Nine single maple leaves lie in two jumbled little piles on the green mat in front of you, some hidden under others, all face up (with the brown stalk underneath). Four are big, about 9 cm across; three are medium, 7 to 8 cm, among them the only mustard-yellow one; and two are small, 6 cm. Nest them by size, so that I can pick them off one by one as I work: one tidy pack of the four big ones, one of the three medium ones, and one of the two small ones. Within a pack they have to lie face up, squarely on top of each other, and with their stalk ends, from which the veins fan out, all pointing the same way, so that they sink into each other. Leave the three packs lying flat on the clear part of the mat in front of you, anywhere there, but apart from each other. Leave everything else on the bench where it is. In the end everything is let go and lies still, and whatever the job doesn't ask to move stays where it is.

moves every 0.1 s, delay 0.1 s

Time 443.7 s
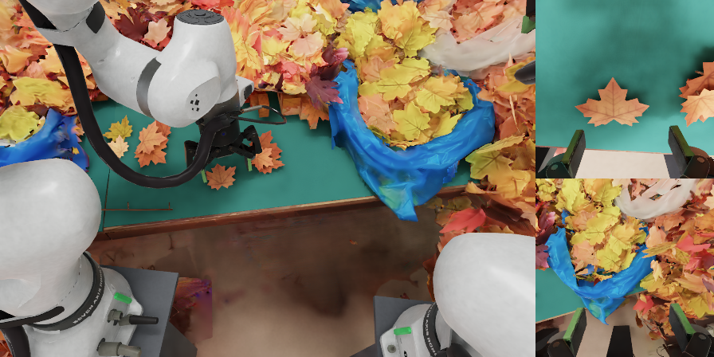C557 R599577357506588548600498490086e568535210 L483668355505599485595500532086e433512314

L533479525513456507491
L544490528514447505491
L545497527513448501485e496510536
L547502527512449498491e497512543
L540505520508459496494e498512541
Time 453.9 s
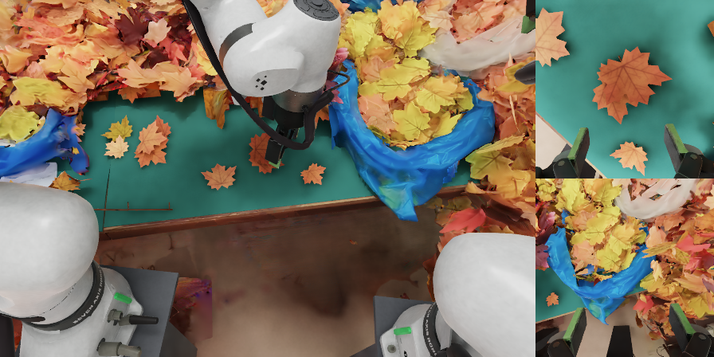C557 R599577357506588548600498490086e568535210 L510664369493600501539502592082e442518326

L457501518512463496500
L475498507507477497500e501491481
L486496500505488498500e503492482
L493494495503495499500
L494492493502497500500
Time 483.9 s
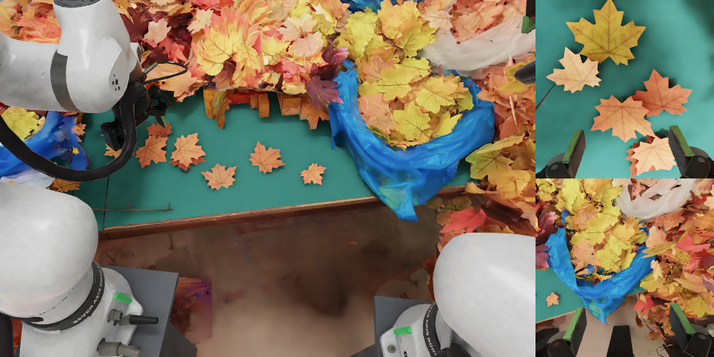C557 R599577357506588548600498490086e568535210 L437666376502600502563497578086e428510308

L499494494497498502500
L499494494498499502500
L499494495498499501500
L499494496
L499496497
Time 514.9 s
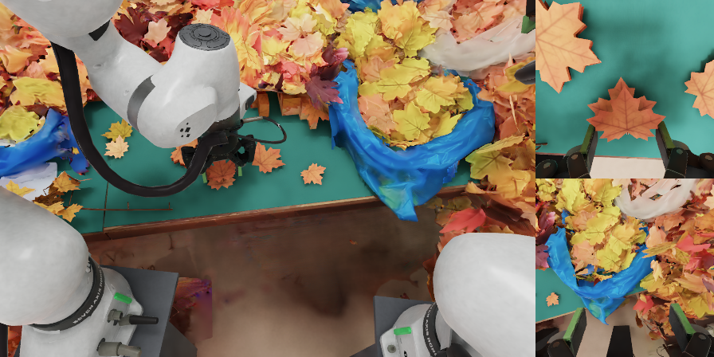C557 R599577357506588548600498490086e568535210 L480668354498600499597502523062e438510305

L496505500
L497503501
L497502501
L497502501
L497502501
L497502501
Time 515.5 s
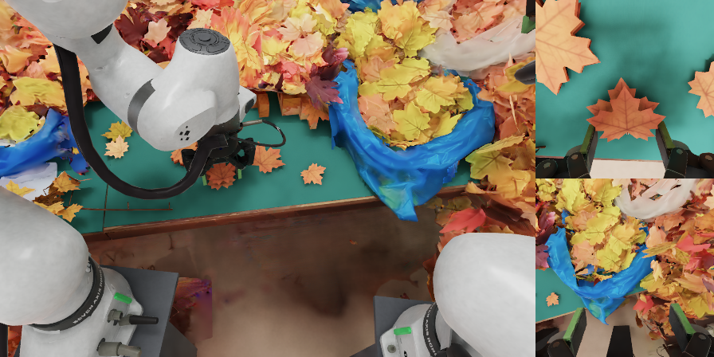C557 R599577357506588548600498490086e568535210 L479670354498600499597502523062e439510307

L498501500
hold
hold
hold
hold
hold
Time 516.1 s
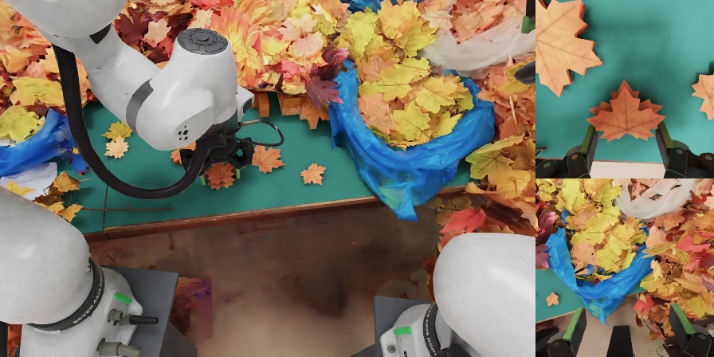C557 R599577357506588548600498490086e568535210 L479670354498600499597502523062e439511308

hold
hold
hold
L500502499
L500505499
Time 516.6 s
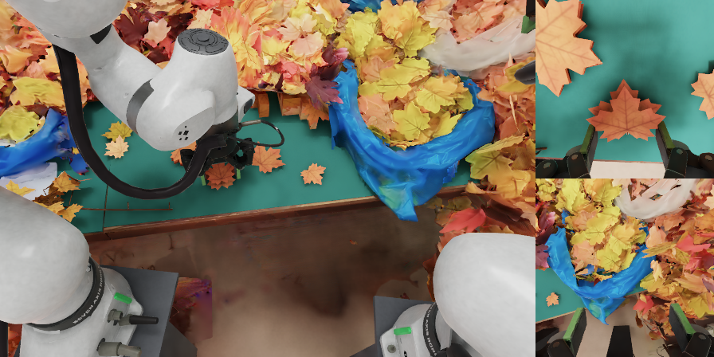C557 R599577357506588548600498490086e568535210 L479670354498600499597502523062e439511308

L500508499
L499510498
L499509499
L499506500
L499504501
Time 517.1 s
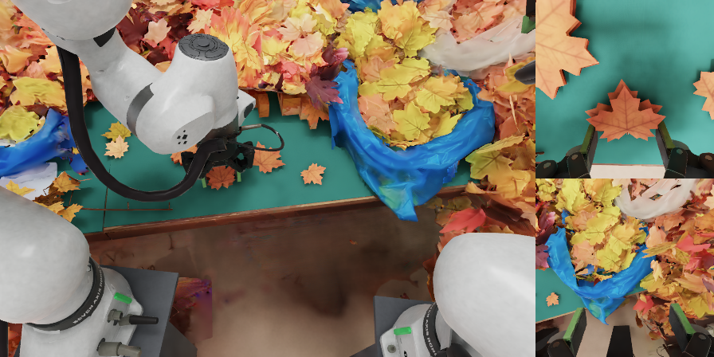C557 R599577357506588548600498490086e568535210 L479672353498600498598502521062e440511310

L499502502
L499501502
L499501502
hold
hold
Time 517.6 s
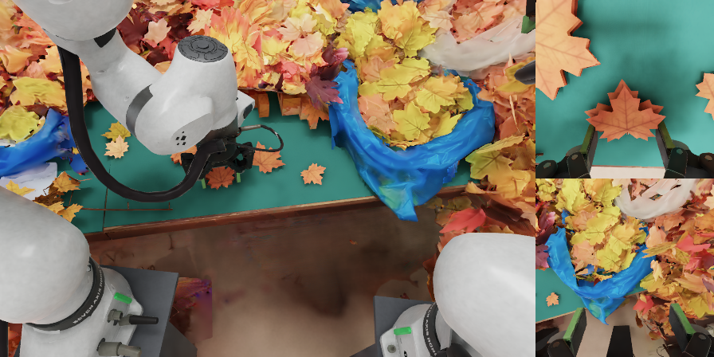C557 R599577357506588548600498490086e568535210 L479673354498600499598502522062e440512311

L501501500500500500524
L501500499500500500524
L501500499500501500523
L502500499500501500514
L502496500500501500506
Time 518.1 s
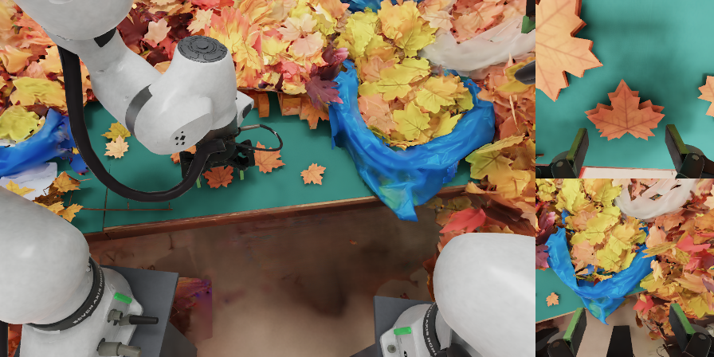C557 R599577357506588548600498490086e568535210 L478673354498600499597502523083e440512311

L501492500
L500488500
L499483499
L500473498499502500500
L500465498499504501500
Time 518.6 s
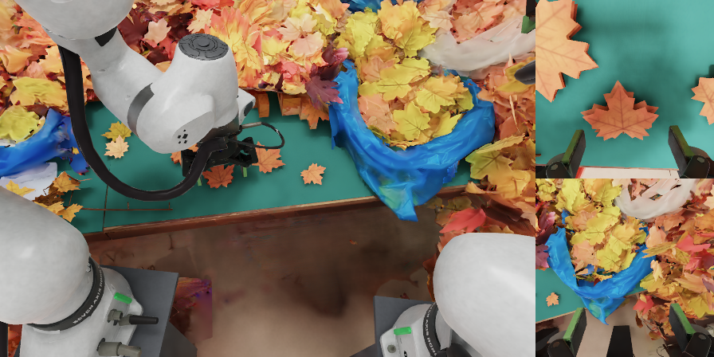C557 R599577357506588548600498490086e568535210 L479672355499600499597501523086e440511310

L509463503499519501500
L518465508500532500500
L529477513500546500500
L535489515499554500500
L538502516498558501500
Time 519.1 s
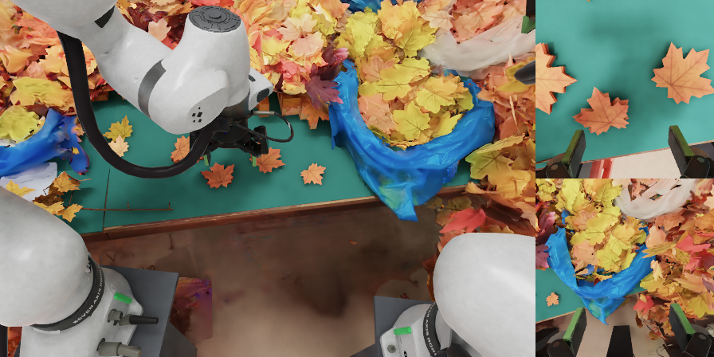C557 R599577357506588548600498490086e568535210 L486662359500600502600500491086e438510304

L540513518497560501500
L533517516497550502500
L527518513497540502500
L516513507497525502500
L509507503497515501500
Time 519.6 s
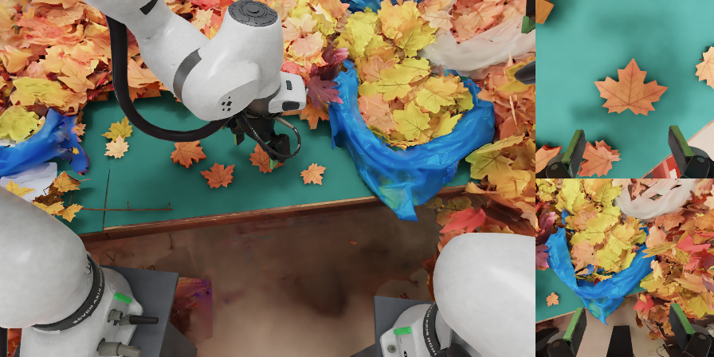C557 R599577357506588548600498490086e568535210 L499665366501600502576501435086e443513312

L503501501498508501500
L500498500498505501500
L499497499499503501500
L498497499499503501500
L497497498
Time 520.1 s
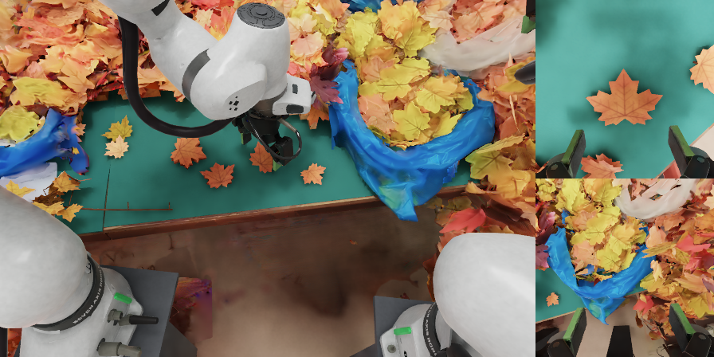C557 R599577357506588548600498490086e568535210 L501667366501600501570500429086e445515316

L497497499
L497497500
L498497500
L499498499
L499498499
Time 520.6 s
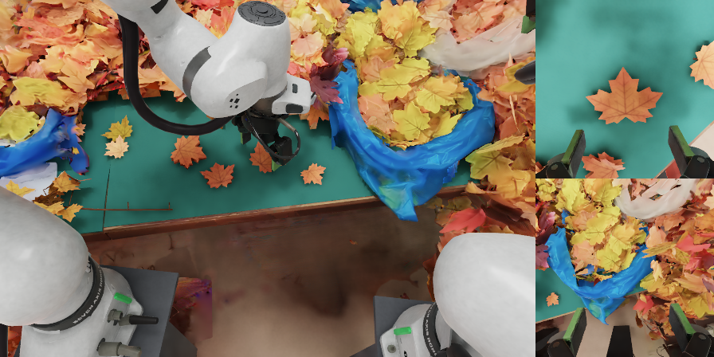C557 R599577357506588548600498490086e568535210 L500667366500600500569500428086e445515316

L500498499
L501505500
L502512502
L502520502
L502527502
L503530502
L505530502
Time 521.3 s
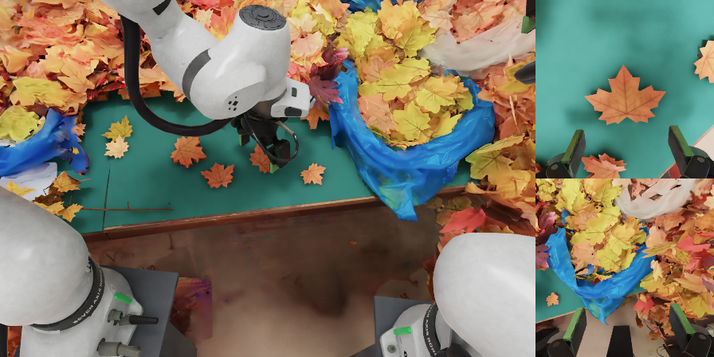C557 R599577357506588548600498490086e568535210 L499669366498600500568501427086e445515318

L505525501
L505520500
L506515501
L506511502
L506509503501498498500
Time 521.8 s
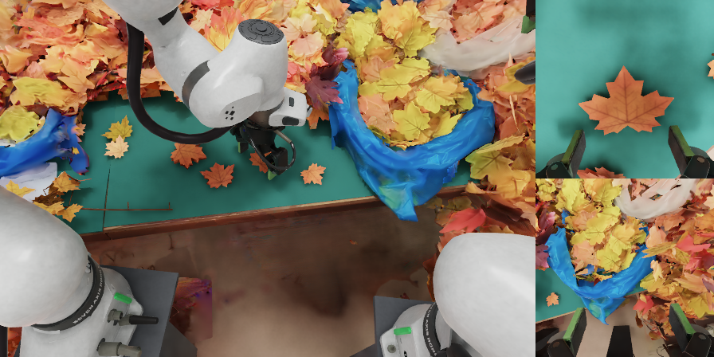C557 R599577357506588548600498490086e568535210 L498674365498600499568500427086e448518322

L506508503501498498500
L506508503
L506509502
L505508502
L504507501
L502504501
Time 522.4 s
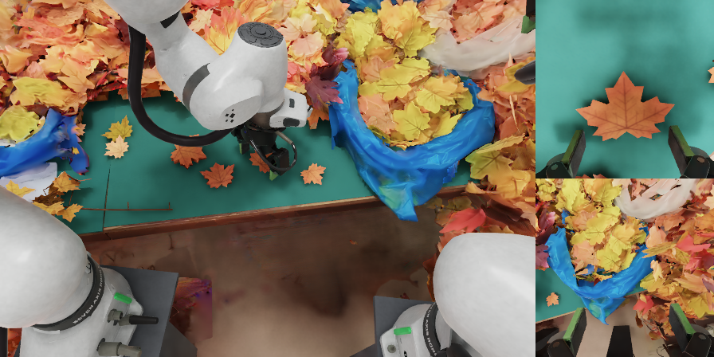C557 R599577357506588548600498490086e568535210 L499676366500600499569500428086e448519323

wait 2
L500498500
L500498500
L499498499
L499498499
L499498499
L499498499
L499498499
L499498499
L499498499501500500471
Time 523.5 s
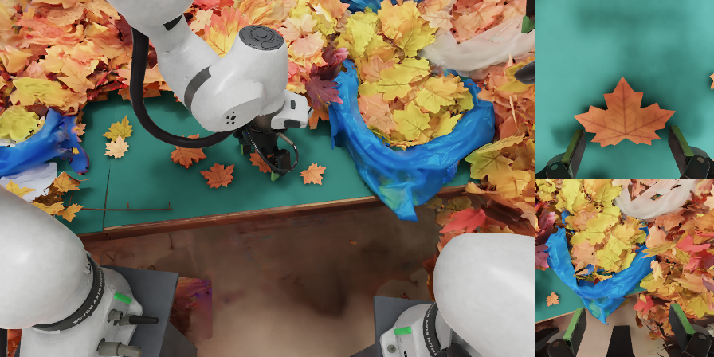C557 R599577357506588548600498490086e568535210 L500677366500600500569500428086e449520324

L499498499501500500471
L499498500500500500474
L498499499500500500482
L498492498500500500483
L498484498500500500484
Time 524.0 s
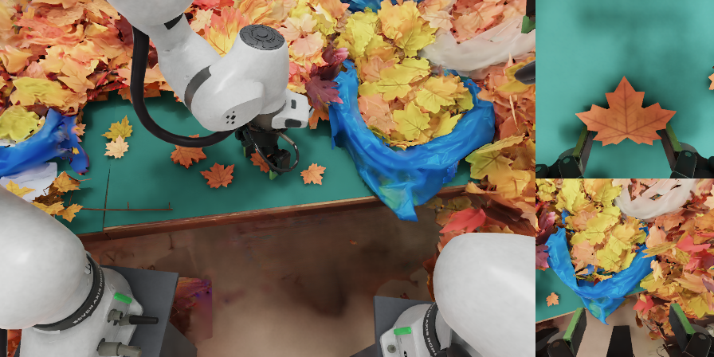C557 R599577357506588548600498490086e568535210 L500677366500600500569500428072e449519323

L496469494500501500484
L493456489499502501490
L474455477498512503490
L455458468499521504490
L434471468498532505490
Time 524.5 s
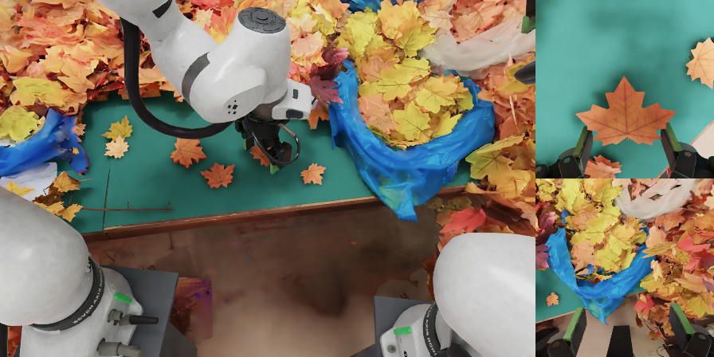C557 R599577357506588548600498490086e568535210 L500667364500600501565501424072e444514315

L420482471498539506490
L414492487497543506490
L414498501497545506490
L420503521496544506490
L425508536495544506490
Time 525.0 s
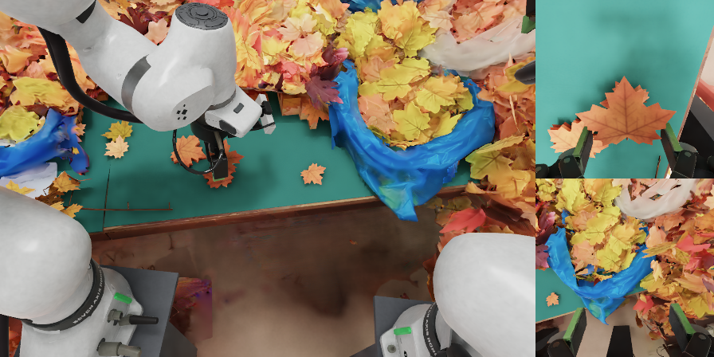C557 R599577357506588548600498490086e568535210 L473662359494600501521502402072e435508300

L444509544496536505490
L461511547495528504490
L482515535496518502490
L494519523496511501490
L499520510496506501490
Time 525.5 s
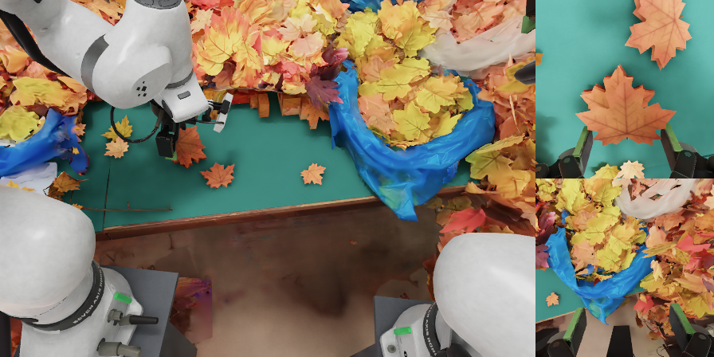C557 R599577357506588548600498490086e568535210 L454663372489599502485501401072e431509304

L500518504497504500490
L499514504498503500490
L499510505
L499507506
L499506506
